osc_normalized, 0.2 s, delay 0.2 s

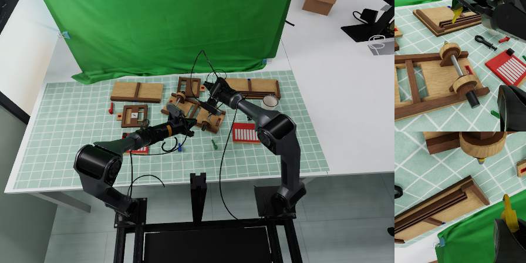R 472 -87 139, 61 -13 -78, 50 83 25, 9. L 314 33 148, 49 -76 -43, -72 -63 29, 0. Camera -170 45 951, 48 -3 -88, -5 -100 1

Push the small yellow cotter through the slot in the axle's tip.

[-0.006, 0.000, -0.015, -0.004, 0.008, -0.002, 1.00, -0.005, -0.001, -0.003, 0.000, 0.000, 0.000, 1.00]
